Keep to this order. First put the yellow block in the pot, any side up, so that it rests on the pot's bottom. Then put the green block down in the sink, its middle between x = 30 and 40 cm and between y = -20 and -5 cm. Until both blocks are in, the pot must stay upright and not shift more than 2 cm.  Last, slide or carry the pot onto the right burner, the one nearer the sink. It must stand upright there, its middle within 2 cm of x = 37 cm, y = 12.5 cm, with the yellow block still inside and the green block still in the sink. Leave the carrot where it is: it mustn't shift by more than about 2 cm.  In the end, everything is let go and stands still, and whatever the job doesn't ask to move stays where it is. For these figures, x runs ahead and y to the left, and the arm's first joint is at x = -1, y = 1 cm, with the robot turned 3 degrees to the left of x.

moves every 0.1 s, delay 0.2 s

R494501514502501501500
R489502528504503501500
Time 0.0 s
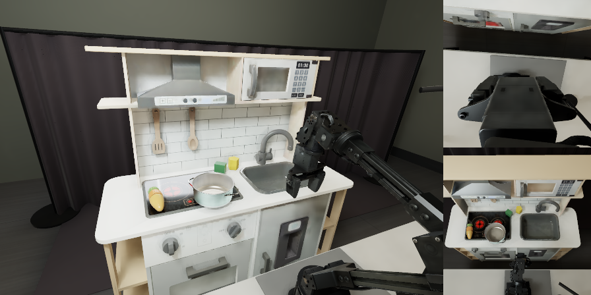C522 R548571357499600508409503458051

R492502521502502500500
R491504521502501500500
R488504529505503501500
R486505534505503501500
R491504521
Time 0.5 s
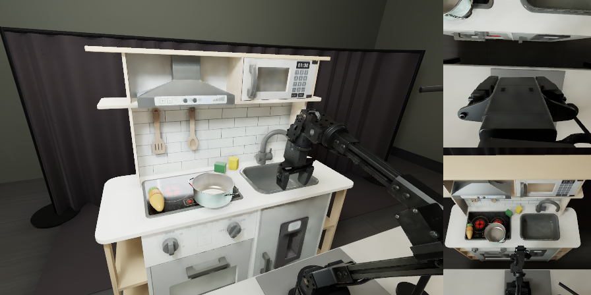C522 R545571366498599512408503462051

R491504521502501500500
R488504529504503501500
R486505534504503501500
R491504522
R491505521503501500500
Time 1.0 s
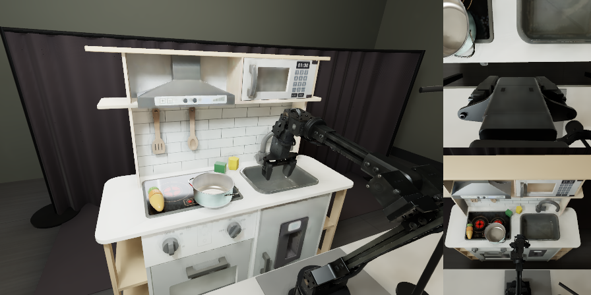C522 R539573380496598518406502466051

R488504529505503501500
R486506534504503500500
R492504521503501499500
R492505521503501499500
R488504529505503500500
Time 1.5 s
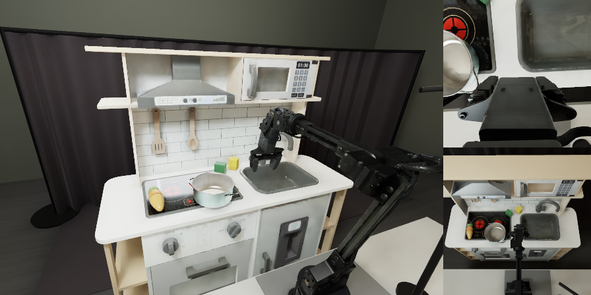C522 R532576395494597523404501471051

R486505535505503500500
R492505522
R491505522503501499500
R488503529505502500500
R486505534505503500500
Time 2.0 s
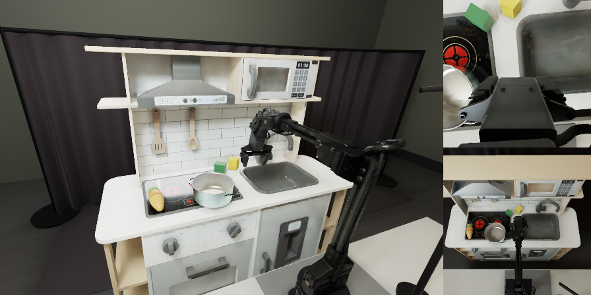C522 R527578407493596528403501474051

R491505522503502499500
R492507522503501499500
R489506529505502500500
R488507531504502500500
R491507521502501500500
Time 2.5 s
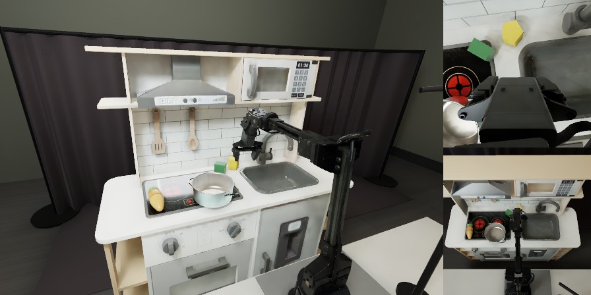C522 R522579418493594533402500478051

R493507517503502500500
R494506516504502500500
R494505514503501499500
R496504512503501499500
R497502510503501499500
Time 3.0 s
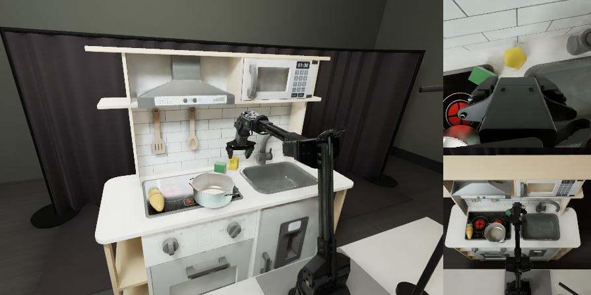C522 R518583430492592537402499482051

R497501509
R498500506
R499501505502501499500
R498501506503501500500
R498501507503500500500
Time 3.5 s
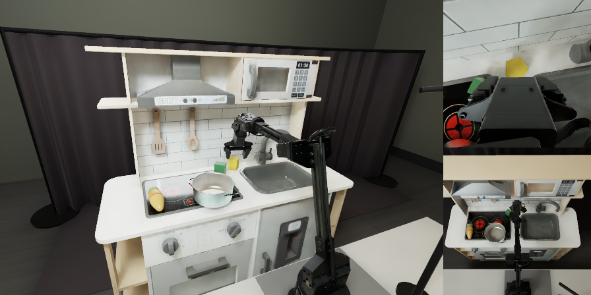C522 R516585434493592539401499483051

R498500506
R499499504
R500498502
R500497501
R500497501
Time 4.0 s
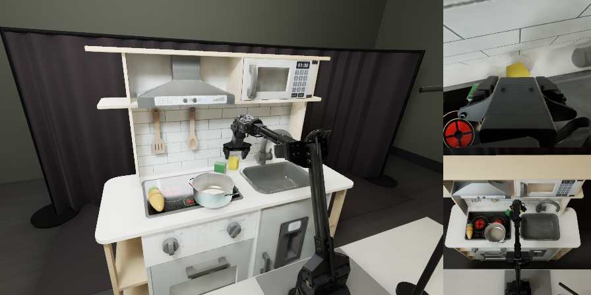C522 R515586436493592539401499484051

R500498501
R501497501
R500497500
R500498500
hold
hold
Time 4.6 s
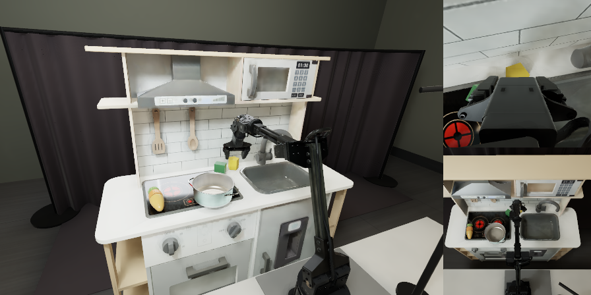C522 R515586437493591540401500484051

hold
R502508503
R505516507
R505520508500501499500
R505523508
R504519506
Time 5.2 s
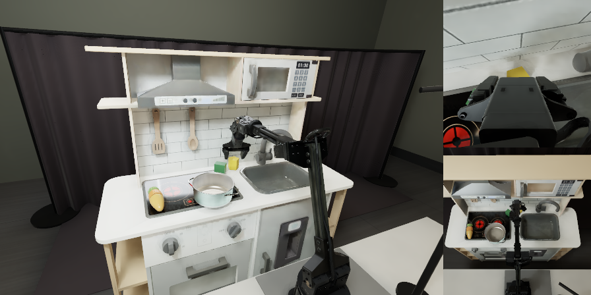C522 R515588438492590543401499483051

R505514505
R505507504499501500460
R506505502499501500460
R505503502499501500462
R505503502499501500462
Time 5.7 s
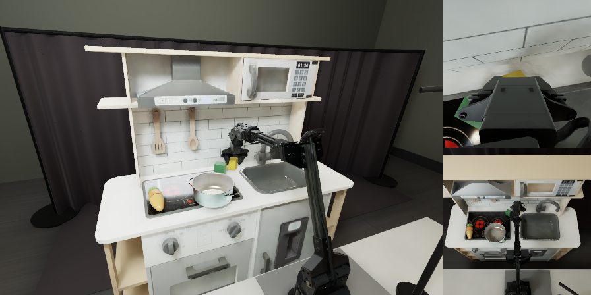C522 R514594440492590543402500483038

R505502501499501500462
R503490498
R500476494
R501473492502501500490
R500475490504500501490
